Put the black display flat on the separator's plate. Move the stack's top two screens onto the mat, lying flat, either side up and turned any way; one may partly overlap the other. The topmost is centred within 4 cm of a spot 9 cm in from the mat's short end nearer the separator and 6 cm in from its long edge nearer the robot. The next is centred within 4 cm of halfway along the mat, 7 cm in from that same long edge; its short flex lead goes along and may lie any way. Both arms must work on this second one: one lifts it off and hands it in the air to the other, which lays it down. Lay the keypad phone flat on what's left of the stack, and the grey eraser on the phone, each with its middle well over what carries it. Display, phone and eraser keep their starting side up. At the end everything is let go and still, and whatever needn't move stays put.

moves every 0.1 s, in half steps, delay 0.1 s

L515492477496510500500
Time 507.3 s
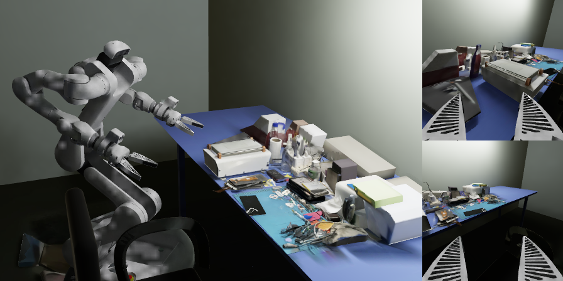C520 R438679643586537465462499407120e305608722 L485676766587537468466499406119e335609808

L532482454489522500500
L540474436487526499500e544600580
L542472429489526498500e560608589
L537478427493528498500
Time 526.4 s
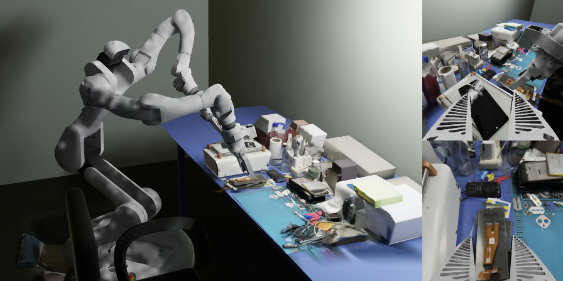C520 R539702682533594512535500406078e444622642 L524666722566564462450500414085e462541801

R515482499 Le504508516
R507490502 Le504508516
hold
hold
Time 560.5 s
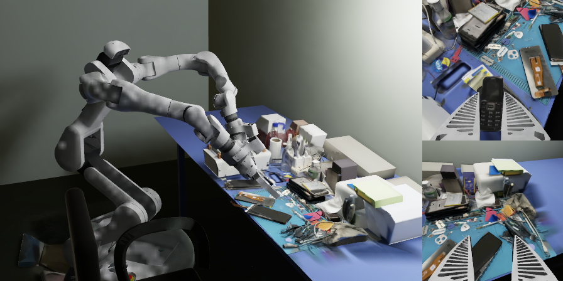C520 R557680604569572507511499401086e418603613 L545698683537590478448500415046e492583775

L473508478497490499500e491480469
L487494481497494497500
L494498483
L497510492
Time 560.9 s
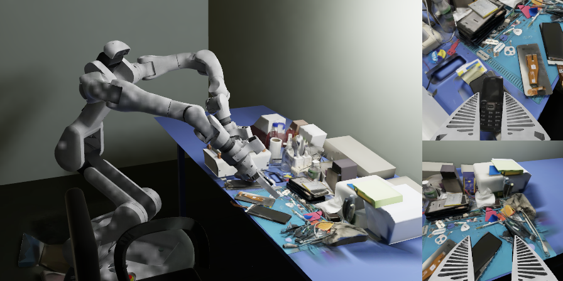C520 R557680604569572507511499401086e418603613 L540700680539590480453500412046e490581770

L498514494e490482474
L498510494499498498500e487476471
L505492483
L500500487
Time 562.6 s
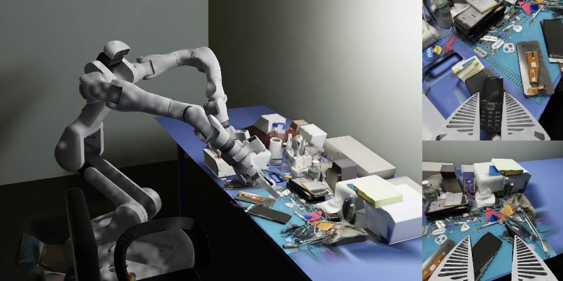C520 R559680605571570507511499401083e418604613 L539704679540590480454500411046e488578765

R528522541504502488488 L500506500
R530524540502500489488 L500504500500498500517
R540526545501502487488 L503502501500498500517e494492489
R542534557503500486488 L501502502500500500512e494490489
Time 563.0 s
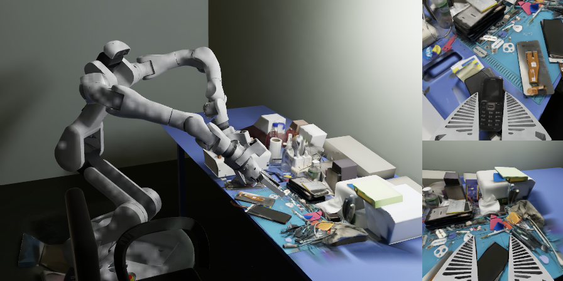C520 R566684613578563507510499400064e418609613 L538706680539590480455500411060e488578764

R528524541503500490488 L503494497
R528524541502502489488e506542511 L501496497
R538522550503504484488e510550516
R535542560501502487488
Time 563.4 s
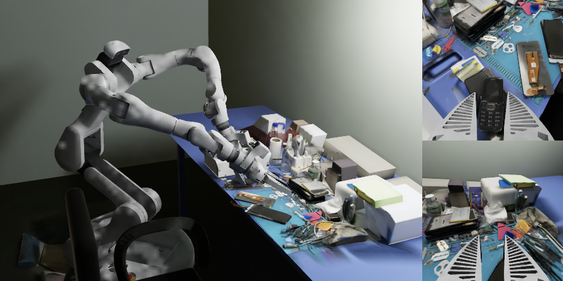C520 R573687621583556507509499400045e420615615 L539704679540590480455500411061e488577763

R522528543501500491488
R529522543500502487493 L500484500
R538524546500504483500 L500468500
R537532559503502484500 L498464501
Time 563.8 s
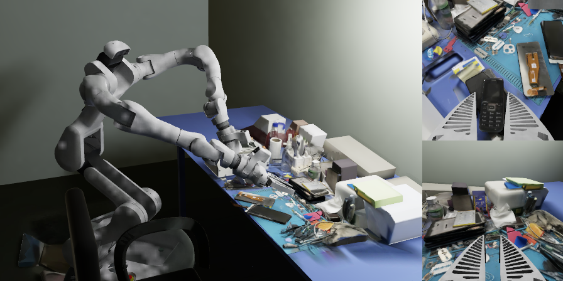C520 R580692631589546505506499400029e423625620 L539702679540589480455500411061e487575765

R534538541502502489500 L494452513499504496500
R536544527500502494500 L491438522497506492500
R524534519 L499448520497504492500
R510516516e508526521 L500452530495508491500
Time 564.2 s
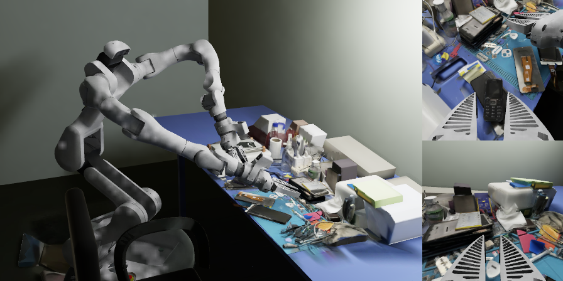C520 R587700636591541504505499400029e427633626 L537692682542588477452500412061e486569772

R505502507e498516507 L494448543493514486500
R495514498 L492442543491516486500
R497508497 L491442544491516486500e475458584
L491442550493516486500e470462586
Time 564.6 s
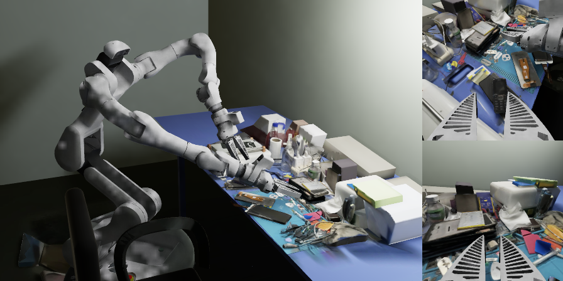C520 R587700637591541504505499400029e428635628 L535685690546584470443502418061e484564784

L491440544493516486500
L486448550495512491500
L478458557496510495500
L480460556496508495500
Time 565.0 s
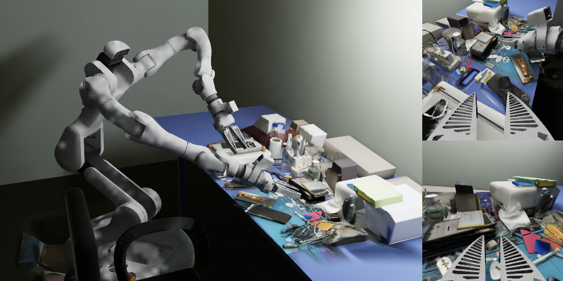C520 R587700637591541504505499400029e428635628 L533676700549579462435504424061e478559801

L480464554495506498500
L479468548496504500500
L481472541
L485478533497504499500e470524562
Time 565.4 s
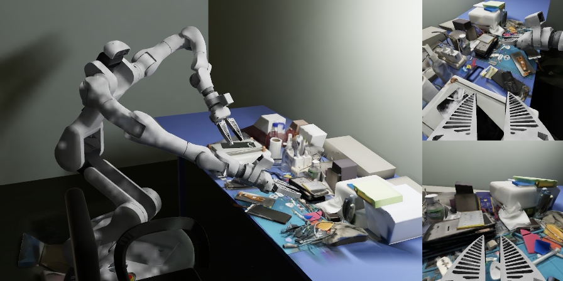C520 R587700637591541504505499400029e428635628 L528670711548577459433503426061e471560818

L489484528e475526554
L487490524497502503500
L490492519
L494492513
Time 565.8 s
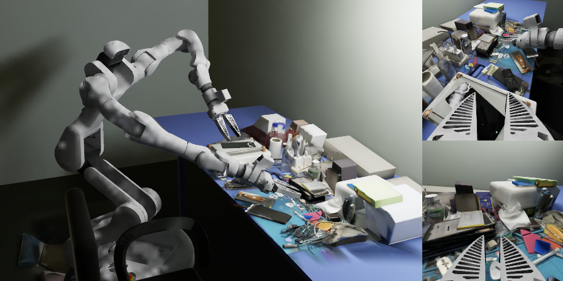C520 R587700637591541504505499400029e428635628 L526668717547577457432501427061e466563827

L493494511
L493496511
L495496510
L495496510
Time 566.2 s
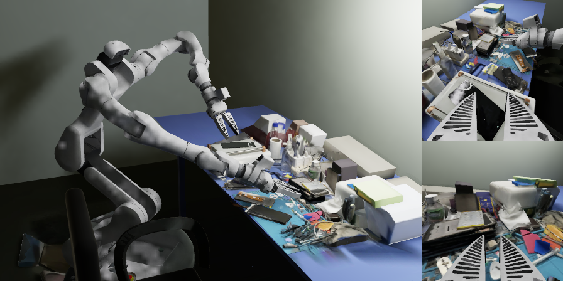C520 R587700637591541504505499400029e428635628 L524667719547577456431500427061e464565831

L495496510e486492507
L496496508e488488502
L504488499
L503494497
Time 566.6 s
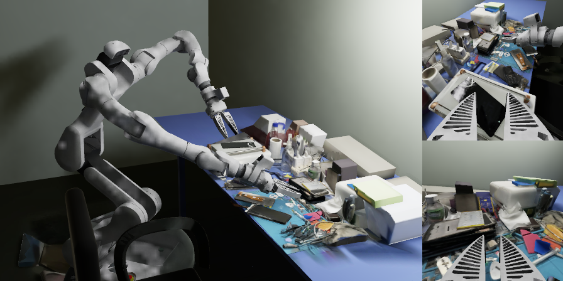C520 R587700637591541504505499400029e428635628 L524666721547577457431501427061e462564832

hold
hold
R507512502
R511522502
R513522506
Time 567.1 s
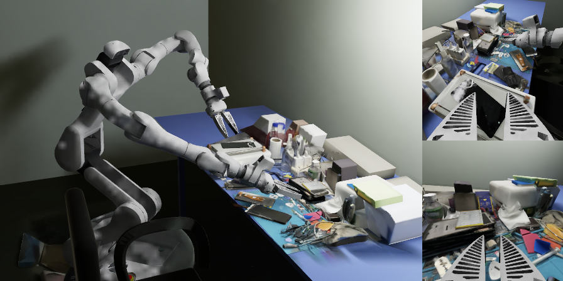C520 R588702636591541504505499400029e429637630 L524666721547577457431501427061e462564832

R513516506
R511512507
R508510505
R508508504
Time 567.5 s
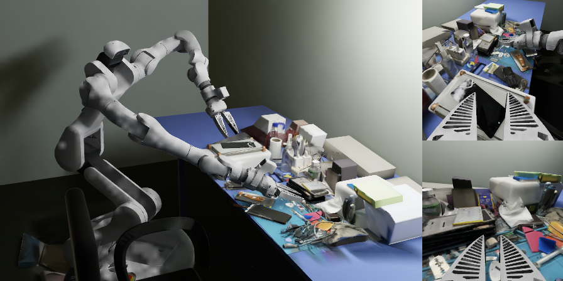C520 R590705637591541504505499400029e431639634 L524666721547577457431501427061e462564832

R508506504
R508506504
R508506504
R508506504
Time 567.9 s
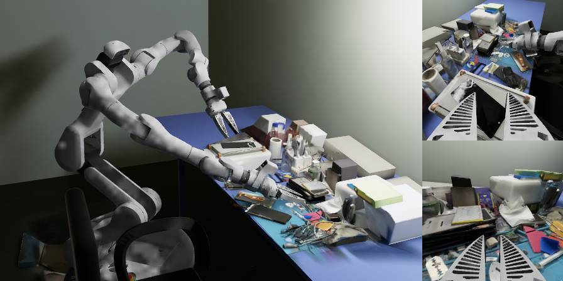C520 R591706637591541504505499400029e432641637 L524666721547577457431501427061e462564832

R504506505502500499495
R500506504502500499495
R499504503502500499493
R498504501500500500493
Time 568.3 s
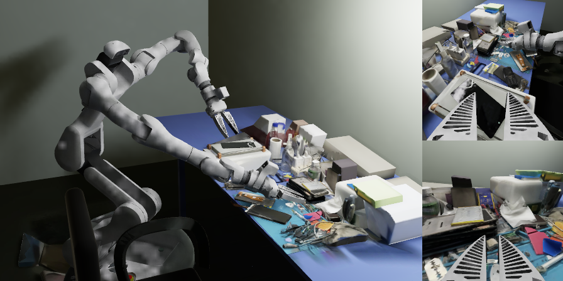C520 R592706637591540505506499400023e433642639 L524666721547577457431501427061e462564832

R498504501500500500493
R497504499500502500495
R497504499500502500507
R498502501
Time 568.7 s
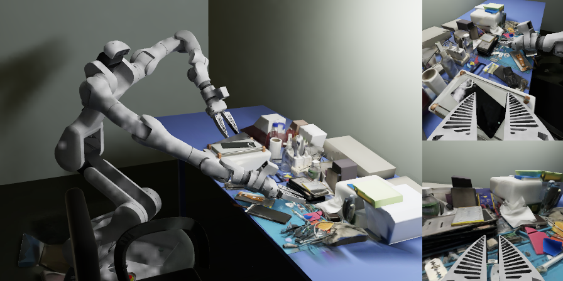C520 R592706637592540504505499400023e433642639 L524666721547577457431501427061e462564832

hold
hold
hold
R489482504501498502500
R480464509
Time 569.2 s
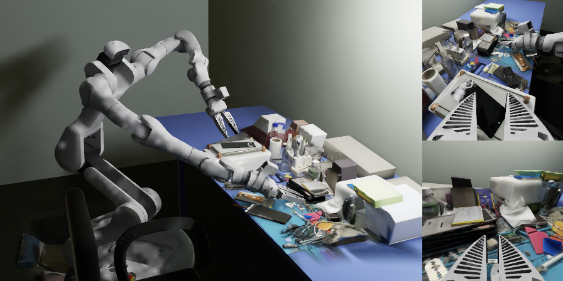C520 R591706638591541505505500400023e431641636 L524666721547577457431501427061e462564832

R464458518500496500500
R451458524499496496500
R453464522499496496500
R451470524501496497500
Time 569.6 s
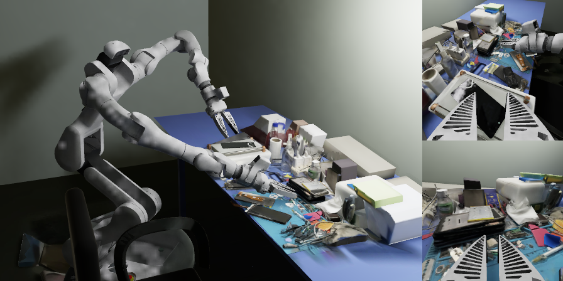C520 R583702643591541507508500400023e425636626 L524666721547577457431501427061e462564832

R447476530499494498500
R444482533499494496500e451498465
R466480517e467504480
R461498521500498500500
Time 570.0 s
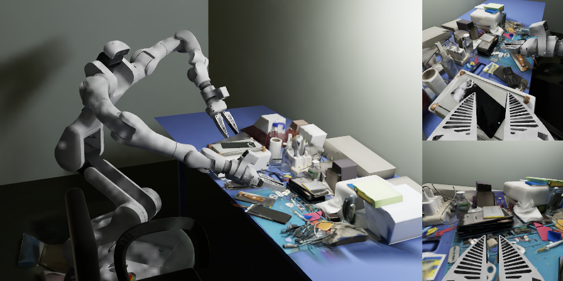C520 R572699650591540511512500401023e416633618 L524666721547577457431501427061e462564832

R450498533500496500500
R443492542
R466486523499498498500
R473480531
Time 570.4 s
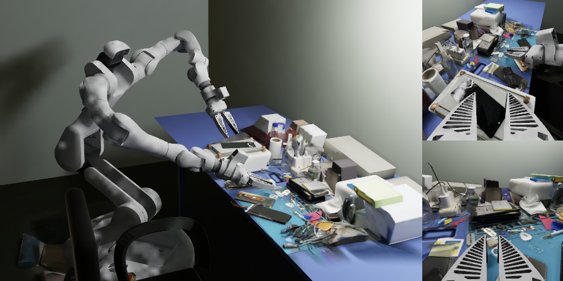C520 R562700657590541513514500401023e411633615 L524666721547577457431501427061e462564832

R466474540e478504491
R456474555e473508491
R468490533
R465490532
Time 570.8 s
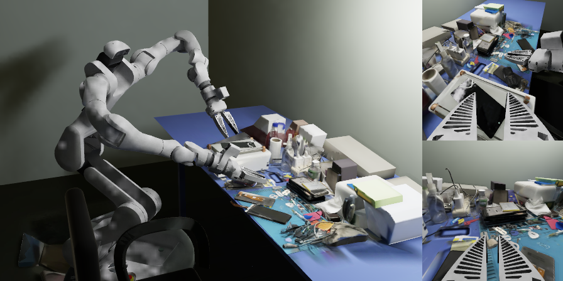C520 R554697666590541514515500401023e407633613 L524666721547577457431501427061e462564832

R458480537499498498500
R448482549
R467484527
R473492525
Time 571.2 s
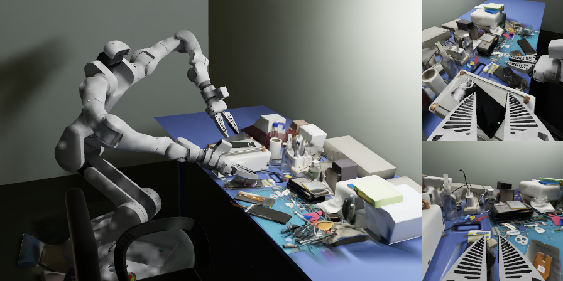C520 R547695673590541514516500401023e404633612 L524666721547577457431501427061e462564832

R468498524
R468500529
R474498522e484516502
R482496515e485514501
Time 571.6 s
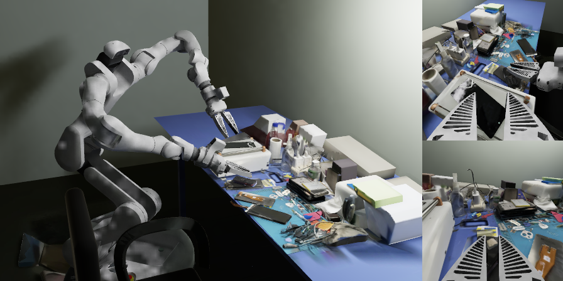C520 R541695678590541514516499401023e402634612 L524666721547577457431501427061e462564832

R486510509
R493510505
R495508504
R497506503
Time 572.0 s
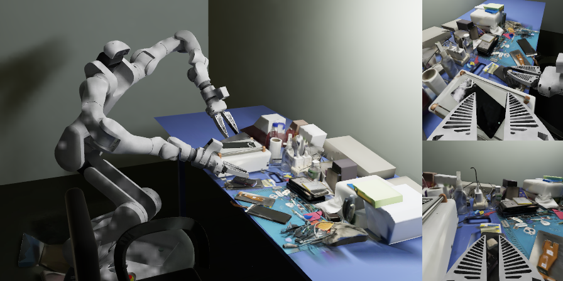C520 R538698680590541514516499401023e400636612 L524666721547577457431501427061e462564832

R499504503
R499504503
R499502503
R499502503
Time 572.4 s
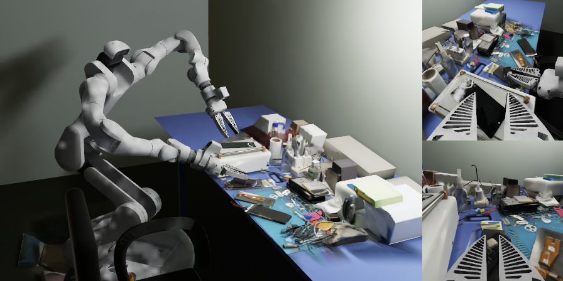C520 R537700680590541514516499401023e400637613 L524666721547577457431501427061e462564832

hold
R503496501
R503496501
R502496499
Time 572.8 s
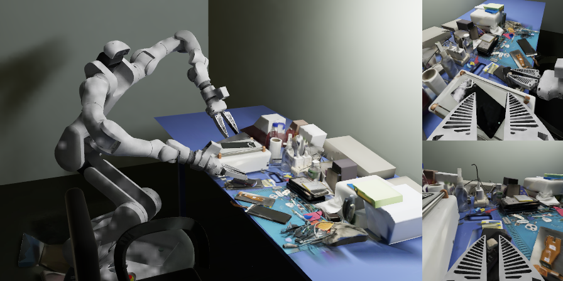C520 R537700681590541514516499401023e400638613 L524666721547577457431501427061e462564832

R502496499
R502496499
R502496499
R502496499
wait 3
R500500500
R500500500500498500518
R500500500500498500518
R499500498500500500511
R500498500
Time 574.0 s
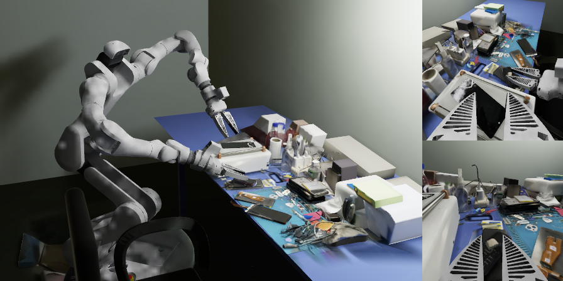C520 R537700681590540515516500401039e400637613 L524666721547577457431501427061e462564832

R500476500
R500456500
R490440495
R478436491
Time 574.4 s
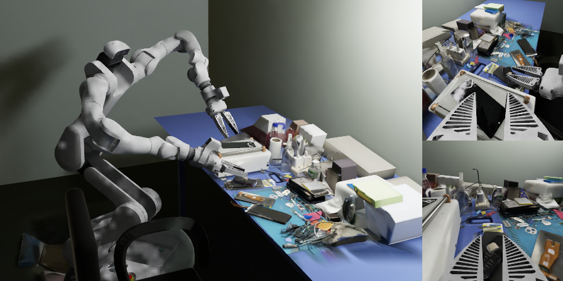C520 R536695681590541515517500401039e399635611 L524666721547577457431501427061e462564832

R460440489
R446446486
R455466487e449490489
R474482488e466498495
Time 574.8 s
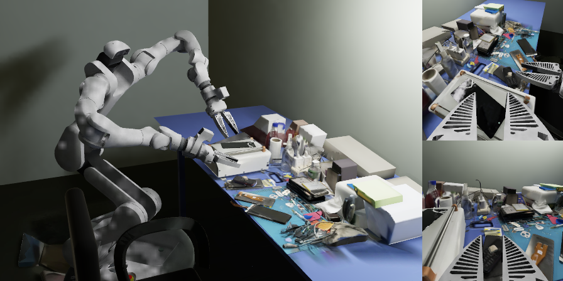C520 R528682679591540515517499401039e391630608 L524666721547577457431501427061e462564832

R479500495
R484498497
R487498499
R489498498
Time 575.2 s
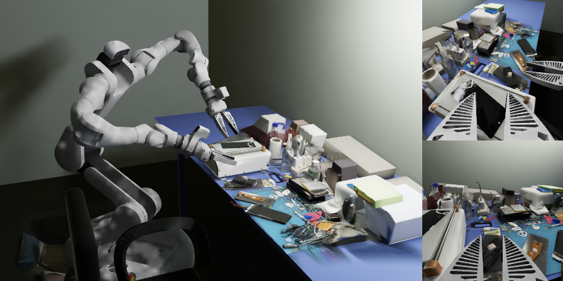C520 R525682679590540515516500401039e387630607 L524666721547577457431501427061e462564832

R489496498
R489496498
R492496496
R497498497
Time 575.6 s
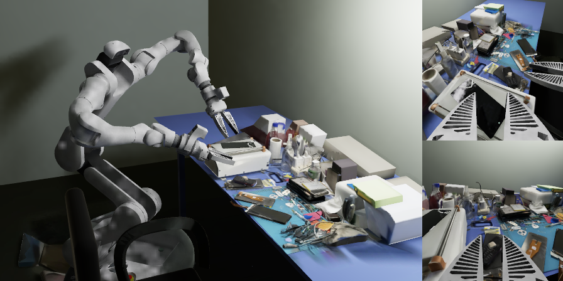C520 R523681678590540515516500401039e385629607 L524666721547577457431501427061e462564832

hold
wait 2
R526504488500504500500
R552512474500508500500
R542506480
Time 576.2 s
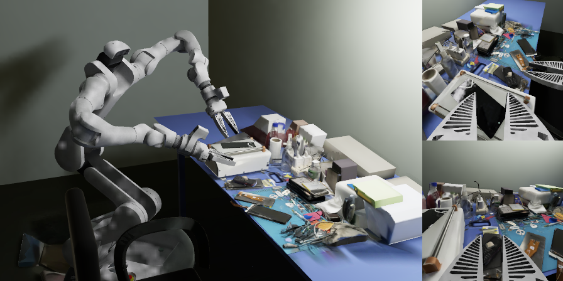C520 R525682676590541513515499401039e387629607 L524666721547577457431501427061e462564832

R542508482502504499509
R555512476502506499509
R562514473500508500505
R562516477500508500500
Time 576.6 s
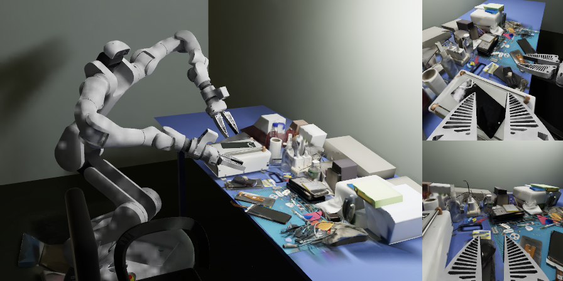C520 R537685670591541508509499400047e395631609 L524666720547577457431501427061e462564832

R566516476502508499500
R562518477502508499500e538528522
R560520478502508499500e537530525
R556536477501508504500
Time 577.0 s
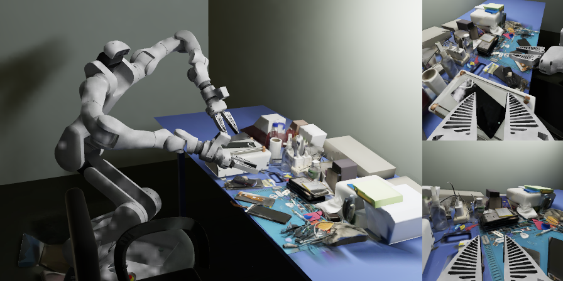C520 R549686664592539503504499400047e402634612 L524666721547577457431501427061e462564832

R557528477501508502500
R561520475500506500500
R563520475503508501500
R561516475503508501500
